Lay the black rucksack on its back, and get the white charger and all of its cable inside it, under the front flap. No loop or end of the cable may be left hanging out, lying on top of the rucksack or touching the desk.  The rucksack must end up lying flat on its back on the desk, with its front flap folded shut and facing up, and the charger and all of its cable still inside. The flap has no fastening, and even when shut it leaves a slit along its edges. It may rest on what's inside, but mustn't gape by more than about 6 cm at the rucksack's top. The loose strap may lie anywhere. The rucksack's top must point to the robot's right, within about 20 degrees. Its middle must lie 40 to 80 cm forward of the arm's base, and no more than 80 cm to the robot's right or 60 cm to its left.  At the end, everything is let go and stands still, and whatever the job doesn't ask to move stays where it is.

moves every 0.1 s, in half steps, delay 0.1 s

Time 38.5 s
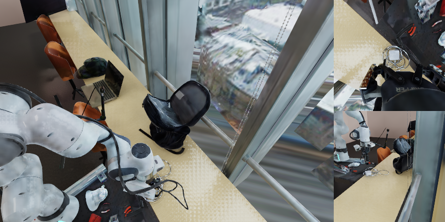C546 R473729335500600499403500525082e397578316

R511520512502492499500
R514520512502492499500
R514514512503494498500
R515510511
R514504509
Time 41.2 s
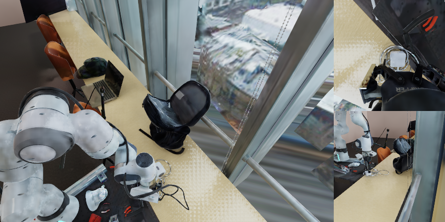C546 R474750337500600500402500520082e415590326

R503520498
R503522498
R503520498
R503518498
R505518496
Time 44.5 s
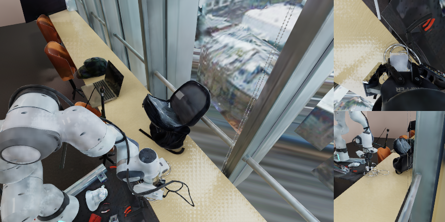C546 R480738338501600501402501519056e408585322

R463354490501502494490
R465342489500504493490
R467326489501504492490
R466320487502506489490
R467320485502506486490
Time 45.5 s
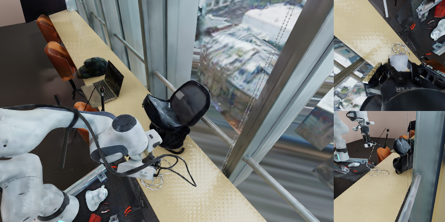C546 R479681340517598508403515520056e363575299

R493330493502508479490
R500334497502508479490
R504340499503508480490
R510346507503508480490
R514350512506510481490
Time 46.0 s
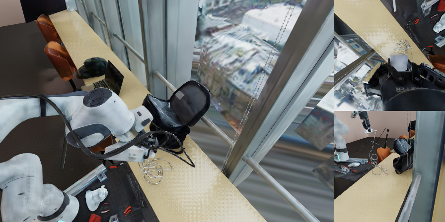C546 R480651344531594514406528522056e349579292

R518352521507510483490
R521354529508508484490
R524354537509508486490
R527354544511506487490
R532356548511506487490
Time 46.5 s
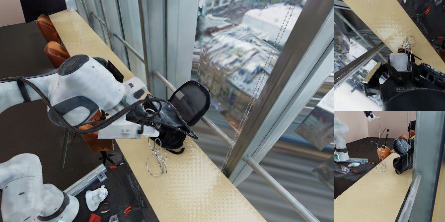C546 R485623350545588519412539525056e346579292

R539358551512508489490
R541358549510508490490
R541358547511508492490
R538356542510506493490
R537356537510506493490
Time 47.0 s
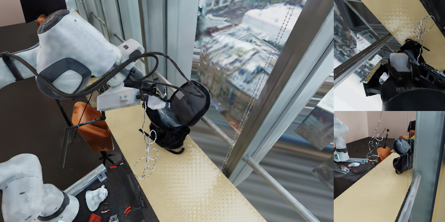C546 R491596360554580525417547529056e351578294

R533352533508506494490
R531348529508508497490
R528344524506508498490
R527338520504508499490
R523340515504508499490
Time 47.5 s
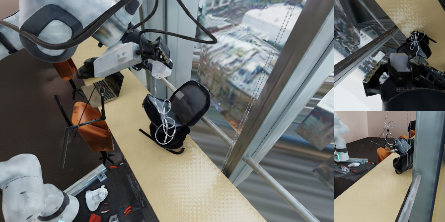C546 R496569367559575529420551531056e361575300

R523340511504508502490
R520366508502508503490
R520390503502508503490
R520430500502508503490
R518460497501508504490
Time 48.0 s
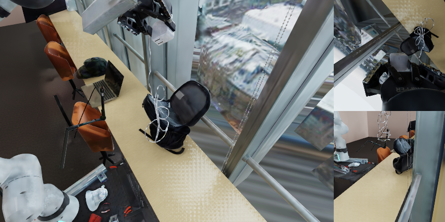C546 R497545369560574531421552532056e374574308

R513480491501508504490
R508488487501508504490
R505490484501508502490
R501492482501508502490
R500494483501506502490
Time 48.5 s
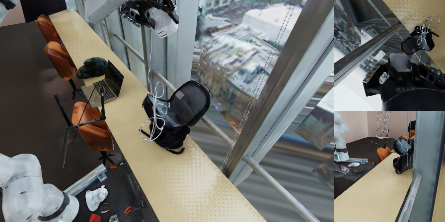C546 R499542370560574530421551533056e380574312

R501496487
R501500494
hold
hold
hold
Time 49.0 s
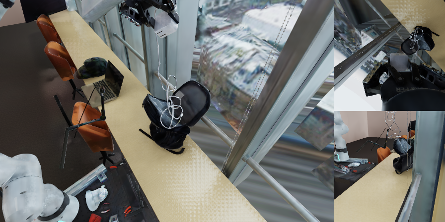C546 R499541369560574530421550535056e380575312

hold
hold
hold
hold
hold
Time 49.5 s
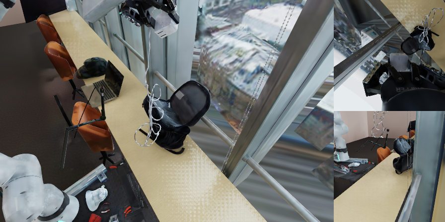C546 R499542369560574529421550535056e381575312

hold
hold
hold
hold
hold
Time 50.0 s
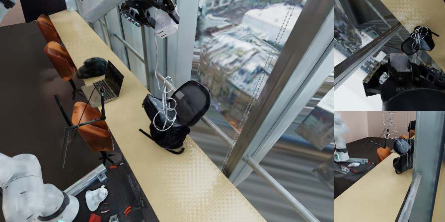C546 R499542369560574529421551535056e381575312

hold
hold
hold
hold
hold
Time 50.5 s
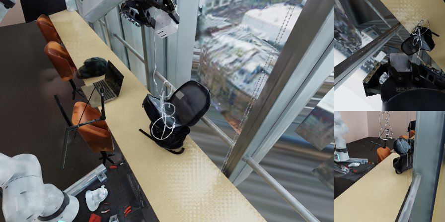C546 R499542369560574529421551535056e381575312

hold
hold
hold
hold
hold
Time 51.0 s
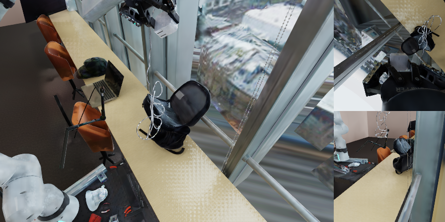C546 R499541369560574529421551535056e380575312

hold
hold
hold
hold
hold
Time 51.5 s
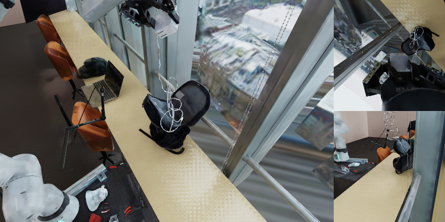C546 R499542369560574529421551535056e380575312

hold
hold
hold
hold
hold
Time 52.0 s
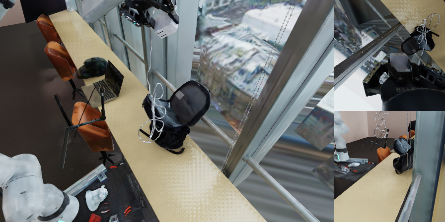C546 R499542368560574529421551535056e380574311

hold
hold
hold
hold
hold
